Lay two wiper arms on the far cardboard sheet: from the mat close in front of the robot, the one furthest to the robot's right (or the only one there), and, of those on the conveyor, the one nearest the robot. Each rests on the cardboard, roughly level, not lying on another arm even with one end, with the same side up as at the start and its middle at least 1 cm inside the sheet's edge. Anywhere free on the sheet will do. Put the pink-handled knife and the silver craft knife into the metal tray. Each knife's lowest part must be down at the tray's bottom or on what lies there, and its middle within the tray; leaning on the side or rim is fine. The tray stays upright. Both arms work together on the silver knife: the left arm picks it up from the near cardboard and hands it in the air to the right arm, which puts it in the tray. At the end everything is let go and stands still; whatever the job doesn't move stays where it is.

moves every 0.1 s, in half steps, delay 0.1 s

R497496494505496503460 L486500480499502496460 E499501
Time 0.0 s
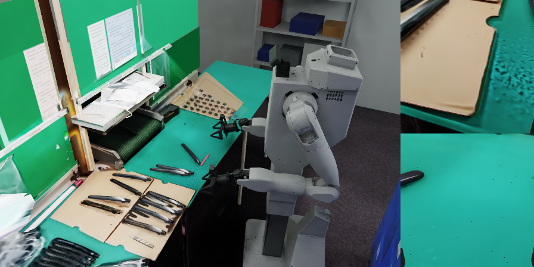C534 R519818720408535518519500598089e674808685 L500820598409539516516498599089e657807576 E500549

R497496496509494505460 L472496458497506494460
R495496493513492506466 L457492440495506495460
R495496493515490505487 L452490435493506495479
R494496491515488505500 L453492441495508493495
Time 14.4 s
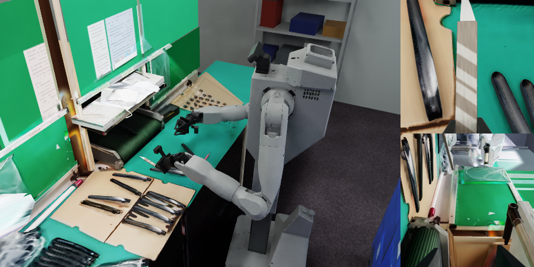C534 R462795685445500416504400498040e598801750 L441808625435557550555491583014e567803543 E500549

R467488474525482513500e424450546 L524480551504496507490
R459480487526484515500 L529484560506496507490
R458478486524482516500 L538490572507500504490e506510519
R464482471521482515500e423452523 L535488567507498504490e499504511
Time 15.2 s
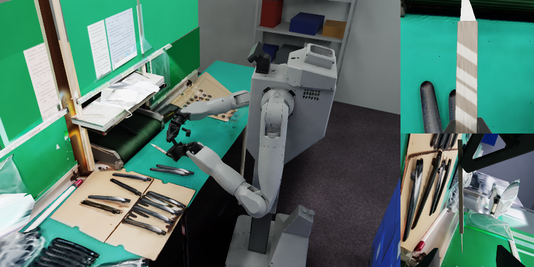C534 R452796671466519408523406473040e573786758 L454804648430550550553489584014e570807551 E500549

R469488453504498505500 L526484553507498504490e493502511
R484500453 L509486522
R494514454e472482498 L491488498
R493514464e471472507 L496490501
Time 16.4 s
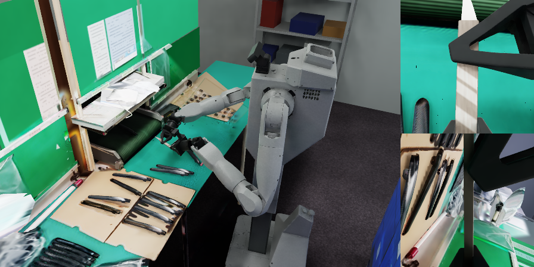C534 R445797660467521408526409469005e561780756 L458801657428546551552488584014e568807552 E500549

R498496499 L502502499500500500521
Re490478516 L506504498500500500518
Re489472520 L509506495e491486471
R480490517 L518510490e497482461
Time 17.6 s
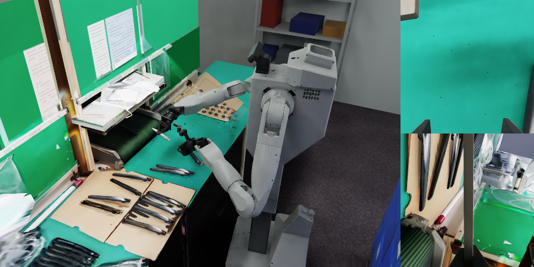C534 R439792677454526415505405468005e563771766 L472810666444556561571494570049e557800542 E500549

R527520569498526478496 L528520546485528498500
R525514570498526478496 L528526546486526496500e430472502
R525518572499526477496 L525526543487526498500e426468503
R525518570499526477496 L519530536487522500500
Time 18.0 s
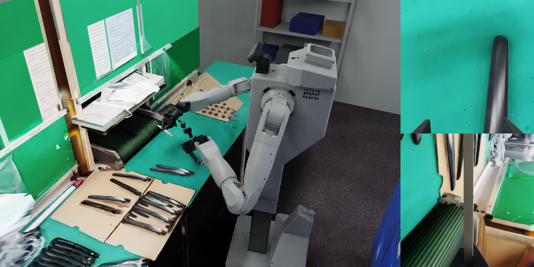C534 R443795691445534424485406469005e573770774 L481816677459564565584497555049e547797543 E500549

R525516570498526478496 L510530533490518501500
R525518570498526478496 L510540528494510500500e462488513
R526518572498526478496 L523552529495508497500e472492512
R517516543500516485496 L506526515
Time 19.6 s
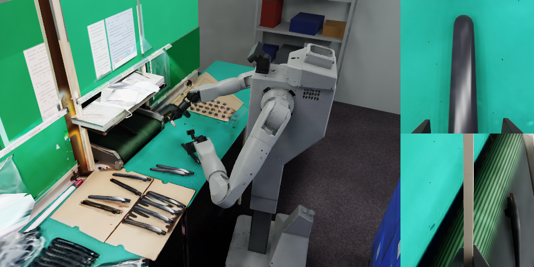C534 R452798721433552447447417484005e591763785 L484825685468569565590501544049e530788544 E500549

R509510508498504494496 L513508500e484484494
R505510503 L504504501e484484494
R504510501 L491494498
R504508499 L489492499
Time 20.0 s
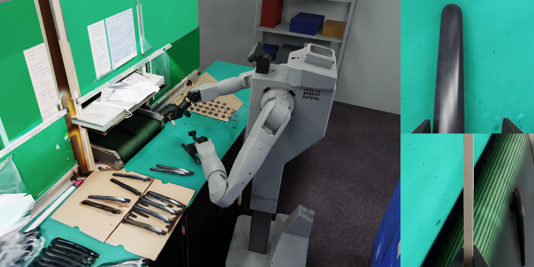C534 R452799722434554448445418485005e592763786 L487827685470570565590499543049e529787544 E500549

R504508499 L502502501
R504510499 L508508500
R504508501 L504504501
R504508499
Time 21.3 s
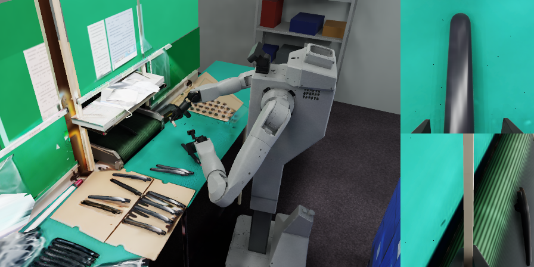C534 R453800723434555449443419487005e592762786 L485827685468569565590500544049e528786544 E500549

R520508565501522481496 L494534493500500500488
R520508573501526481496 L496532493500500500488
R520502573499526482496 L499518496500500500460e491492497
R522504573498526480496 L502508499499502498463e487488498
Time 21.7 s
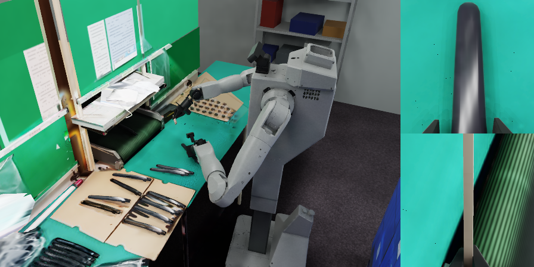C534 R457802734435564459431427497005e596759789 L484832684468569565590501544030e528786543 E500549

R522508573500526479496 L499502498499502498477
R522506573500526479496 L498500499500500500478
R519504571498526480496 L498478499500500500478
R518504574500526479496e512496505 L497458497
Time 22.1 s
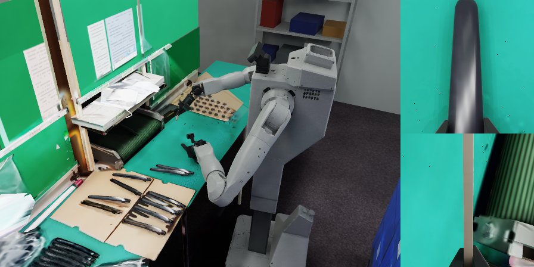C534 R462805748439574470421440511005e599756791 L484832684468569565590500544023e527784543 E500549

R512506576500526479496e504500501 L478450482498496501490
R506508575498526480496 L458448471501492502490
R501516573497526478496 L446468460501492502490e483464472
R491512574500526479496 L442488453499490502490e484462469
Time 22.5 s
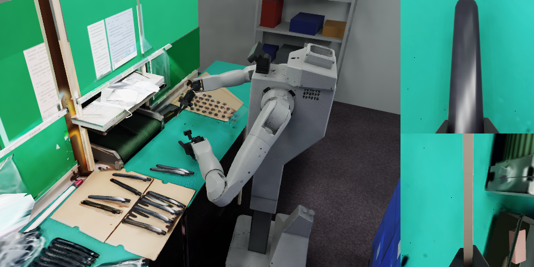C534 R465807762448583480415454527005e600755792 L479824680467569564589499547023e525782540 E500549

R474504573501526481496 L437494450499490502490
R466504560499524482496 L438496452500490500490
R457510553499522484496 L437498452500488500490
R453510552499520484496 L437498452501488502490
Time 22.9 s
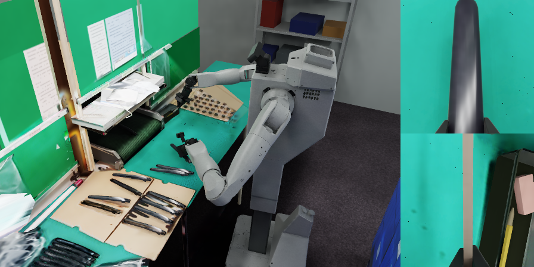C534 R461809778458590489416466543005e592754790 L468823671462569561585500552023e524776535 E500549

R445508546498518486496 L440498453500490500490
R437506542498518488496 L442498453500490500490
R438506536500516487496 L437496452499490502490
R438506531498514488496 L438496454500490500490
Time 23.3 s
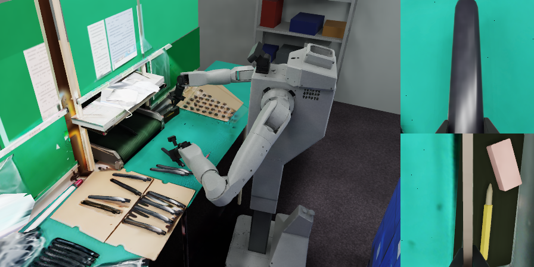C534 R452812789467594493419476554005e579755785 L457823662458569558581501558023e524772531 E500549

R458500515498508494496 L440496453500490500490
R480496502 L438496454501490502490
R496500495 L440496453500490500490
R502504501 L440496453500490500490
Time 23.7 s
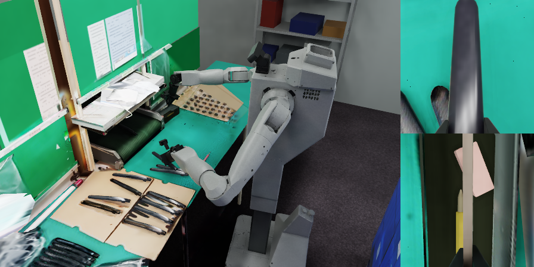C534 R444811791470595494421479558005e568754781 L445822652454569555577501564023e523769529 E500549

R504504499 L438494454501490502490
R502504499 L438494454501488502490
R502504501 L440496453500488500490
L441496455500490500490
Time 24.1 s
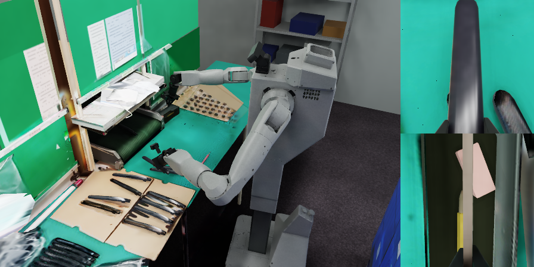C534 R444812791470595494421479558005e568754781 L433822643450570551572501570023e523767527 E500549

L438494454500490500490
L438494454501490502490
L438494454501490502490
L440496453500490500490
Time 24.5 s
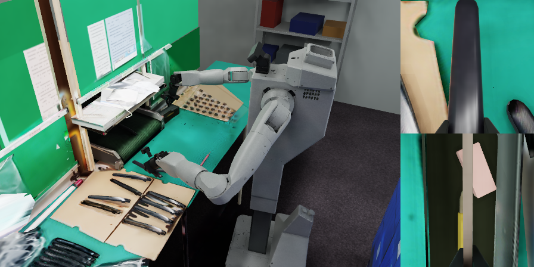C534 R444812791471595494421479558005e568755781 L422822634446570547567501575023e522765527 E500549

L440494453500490500490e496504507
L439492456501490502490e497506509
L441498457501490502490
L451508462501492498490
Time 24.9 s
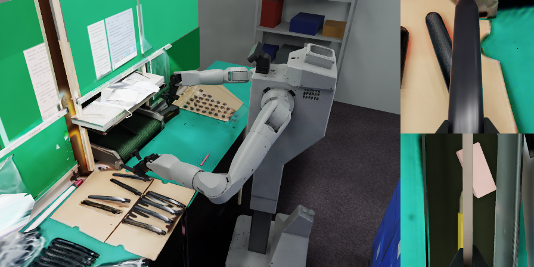C534 R444812791471595494421479558005e568755781 L408819623441568543560501580023e520765528 E500549

L449504461501490498490
L442496459500490500490
L435490463501490502490
L435492465501490502490
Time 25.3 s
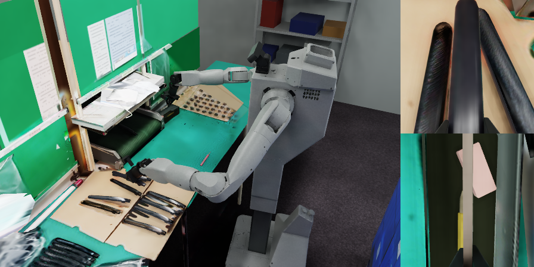C534 R444812791471595494421479558005e568755781 L399822614440570539555501584023e518765530 E500549

L433500472501492502490
L434504480502494499490
L456500492
L463502503
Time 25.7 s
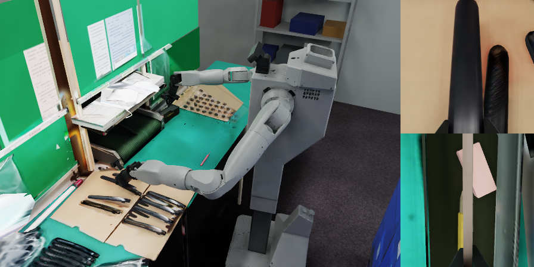C534 R444812791471595494421479558005e568755781 L386822606438570535549501587023e513765535 E500549

L461508503
L454508501501498502490
L470498505e488510529
L478500509
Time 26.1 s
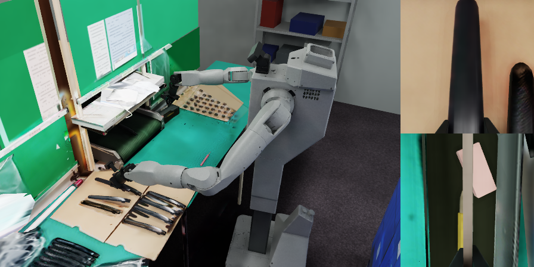C534 R444812791471595494421479558005e568755781 L379824605437570535549501587023e510765541 E500549

L481508508
L484514509
L486510510
L482500510
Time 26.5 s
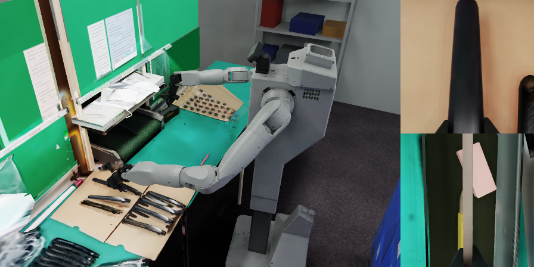C534 R444812791471595494421479558005e568755781 L376826606438570535549500587023e508766545 E500549

L481496508
L483498505
L485500507
L492502509
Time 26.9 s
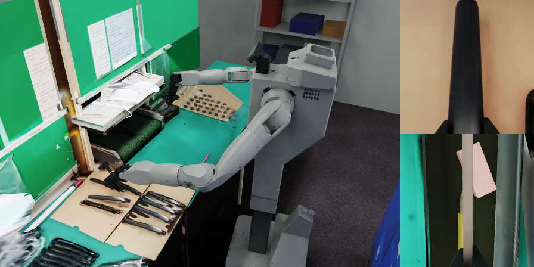C534 R444812791471595494421479558005e568755781 L372826606437569535549500587023e506766548 E500549

L498500509
L500498506
L499498504
L499498504
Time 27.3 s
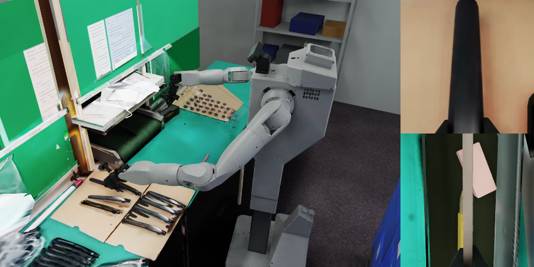C534 R444812791471595494421479558005e568755781 L372826607437569535549500587023e505766549 E500549

L499498504
L499498504
L499498504
hold
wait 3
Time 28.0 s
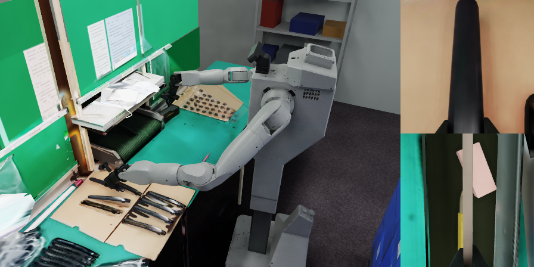C534 R444812791471595494421479558005e568755781 L372826607437569535549500587023e505766549 E500549

R495520504 L500512500
R490542507 L500524500
R488558510 L502530499
R487562498 L504532501
R487550491 L502522499499498498517
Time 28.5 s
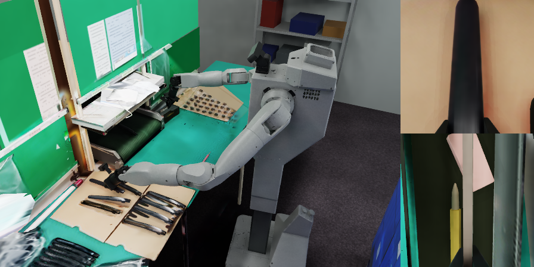C534 R443819794471595495422479559005e566756779 L371829607437569536549500587023e505767551 E500549

R490538495 L502512499499498498517
R492530500 L504506499500500500515
R492528502 L503506497
R496518499500500500516 L507482494
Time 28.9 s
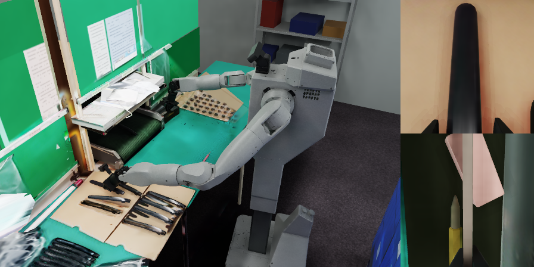C534 R442826794471595494422479559005e563759775 L371830608437569536549500587038e505767551 E500549

R498508494500498500516 L511458495
R496502495500498500513 L523446508500502500512
L528442510500502500512
R500476494 L539456526500504500506
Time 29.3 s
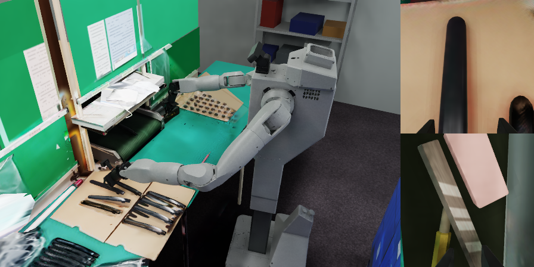C534 R441828794471595494421480558019e563759775 L373821610437568536550500587046e506766547 E500549

R505452490 L549474538
R507434489 L554486542499504498500
R509422502 L556488546499506498500
R516430489496498501500 L551482545499506498500
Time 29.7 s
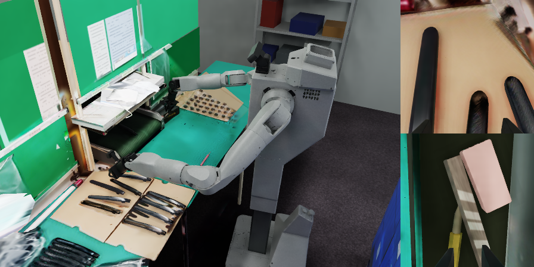C534 R443821791472596493420481557019e565758777 L381814617437568538552501585048e509765542 E500549

R521442471490494501500 L551480545500506500500
R526468455483490499500 L544476543500504500500
R532490445479486498500 L543482548499506498500
R536506439478484496500 L540486557500506500500
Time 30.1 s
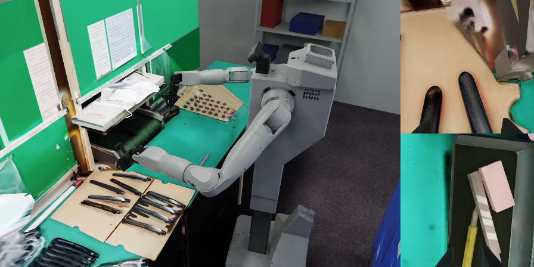C534 R447811784473595484417486554019e570755781 L391809628439568540555501583048e511767541 E500549

R538512439478486496500 L535486561500506500500
R534506440480488497500e525524499 L531490570501506498500
R533502442483488499500e525524499 L526490574502506499500
R534506440487490498514 L518490576502506499500e480500531
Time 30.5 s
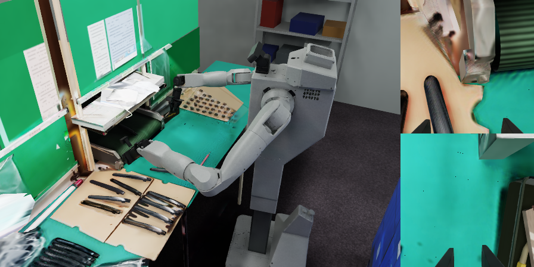C534 R454813771478592468412495547019e574758782 L396806638440568542558501582048e510768544 E500549

R536510437489492497514 L514490575500506500500e477496534
R534506440491496498507 L501484575501506502500
R533502442 L496484576
R533504442 L498492576502504501500
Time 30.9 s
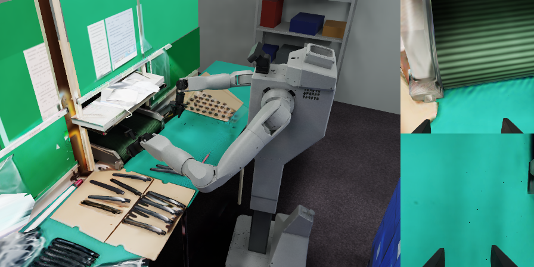C534 R461815758482590460409500542032e580762782 L399804654442568545561500579048e506769551 E500549

R532504440 L502500577500506500500e474496547
R532504440 L501502575500506500500e473490548
R533504442 L494490573501506502500
R533504442 L491482574
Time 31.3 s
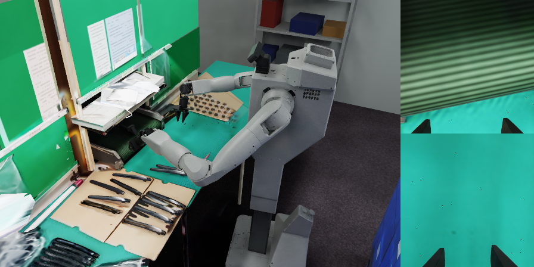C534 R468816745482590460409500542032e585764783 L400806668444569547565501576048e502769561 E500549

R532504440 L494488577502504501500
R532504438 L499496580502506499500
R532504438e521524492 L502500577500506500500
R532502440e520524490 L499498575
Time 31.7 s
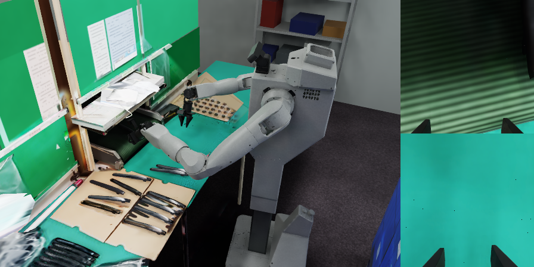C534 R474818733482590460409500542032e589767783 L398804682445568549566500575048e498768572 E500549

R532506438 L496494576502506501500e478480559
R535508435 L492496578502506501500e476476561
R531506435 L484490574500506500500
R531506435 L474488573
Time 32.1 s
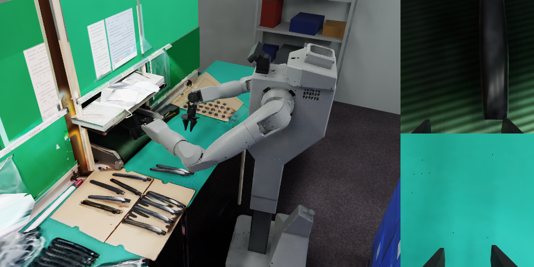C534 R481819722481590460410500543032e593770781 L398806696447568551569501572048e494766584 E500549

R531506435 L472492573501506502500
R533506434 L468498568501506502500
R534508433 L463502559501504502500
R534510431 L475498535
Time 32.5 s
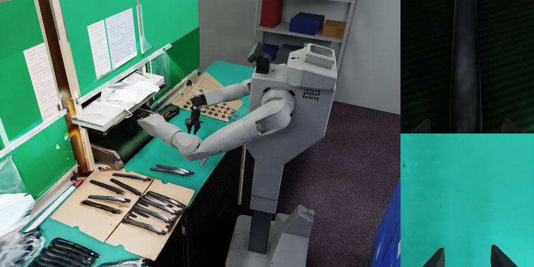C534 R487819710481590460410500544032e595774779 L392806710448567553572501570048e492762598 E500549

R536510431 L492494515
R534510431
R534508431 L499502496
R534508431 L499502496
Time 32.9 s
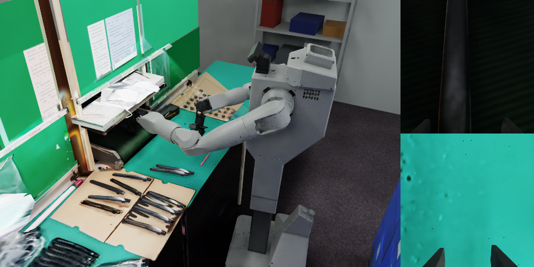C534 R494821698481590460410500544032e597778776 L390805714448567553572501569048e491760604 E500549

R536508431 L499502496
R534510433
R536506433e438402552 L500496500e498478501
R521492460e429400563 L503494503e495488497
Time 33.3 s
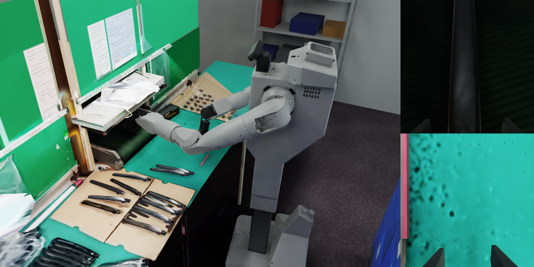C534 R501826684481589459409500542032e597780772 L388805712447566553572501570048e491758604 E500549

R508488471e418404566 L504496505e493498496
R504492478506504505500e425414556
R516502470e435430540 L495506497
R519504471e448448528 L500508500
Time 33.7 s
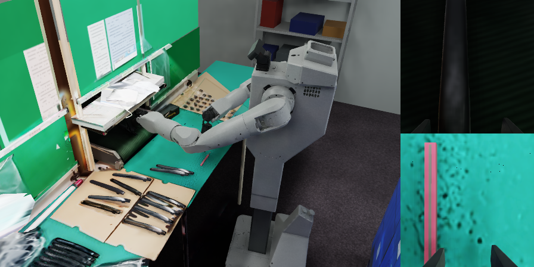C534 R503825677481589458409500542032e590772777 L390804714449567554573501569048e491756604 E500549

R514506477e463468515 L499506498
R504504484e475484507 L498504499
R497502489
R502506487
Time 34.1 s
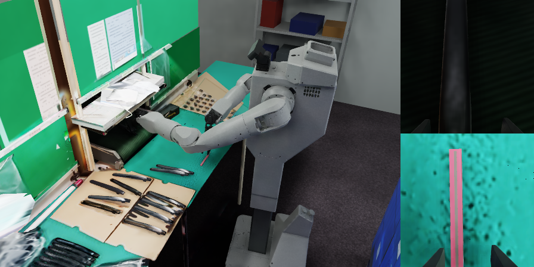C534 R507827673481590460410500543032e584766779 L390805714448567554573501569048e491756604 E500549

R506508486
R509510483e482496501 L500504500
R509512483e480490504 L502504499
R501504489 L502504499
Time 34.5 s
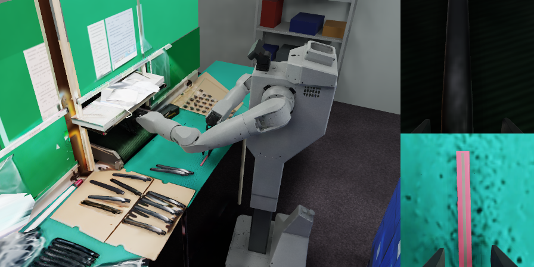C534 R509830671482590460410502543032e583766779 L390804714448567554573501569048e491756604 E500549

R486494494 L500504500
R494498495 L500506500
R495498497 L500504500
R496500499 L500504500
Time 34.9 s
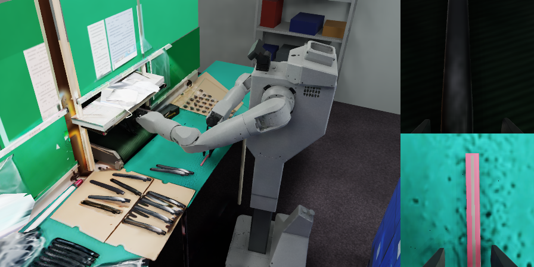C534 R509830670482590460410501543032e581765779 L390804714448567554573501569048e491756604 E500549

R495500497 L501504502
R497500497 L501504502
L500504500
L500504500
L500504500
L500504500
L500504500
L500504500
L500504500
L500504500
L500504500
L500504500
R499504502 L500504500
R501504502 L500504500
L500504500
R500504500 L500504500
R498504501 L500504500
R501504502 L500504500
R499504502 L500504500
R500504500 L500506500
R498504501 L500504500
R498508501 L497508497
R496510501 L493512492
R498510501 L494510493
R499510498e479482506 L494512493
R498514499e475476507 L496514495
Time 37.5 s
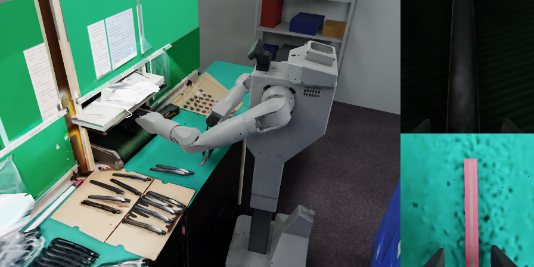C534 R509829670481589460410500543032e581764779 L389805713448567553572501569048e491756604 E500549

R496508501 L496512495
R492506502 L499516496
R500512500500498500500 L499520498
R504514499e488492502 L500518500
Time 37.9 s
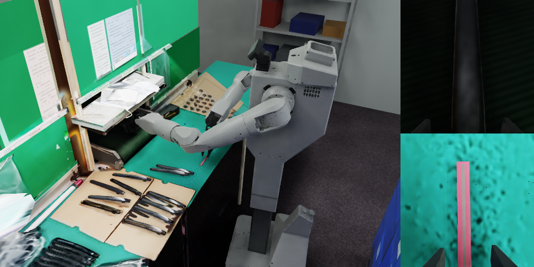C534 R507829670480589460410500543032e578761780 L388806712448566554572501569048e491756604 E500549

R506520498e488494502 L500518500
R499518498 L502520501
R499516498 L505520503
R504518499 L505514503
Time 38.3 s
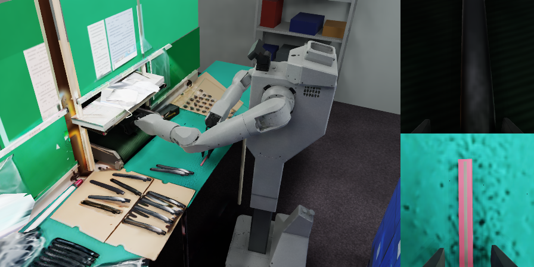C534 R507831670481589459409500543032e576760780 L387808711447566553572501570048e491756605 E500549

R506520500 L505514503
R506524500 L504512501
R508524500 L504512501
R508524498 L504514501
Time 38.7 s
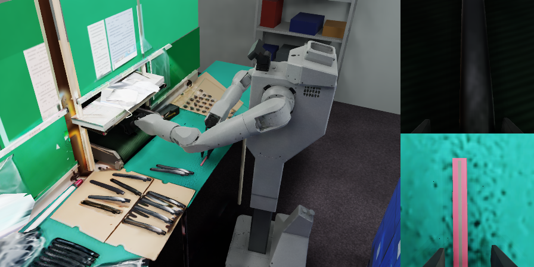C534 R506832670480589459410500543032e576760780 L387808711447566553572501570048e491756605 E500549

R510526497 L504512501
R510526497 L502508501
R500500500 L500500500
R500500500500500500500 L500500500
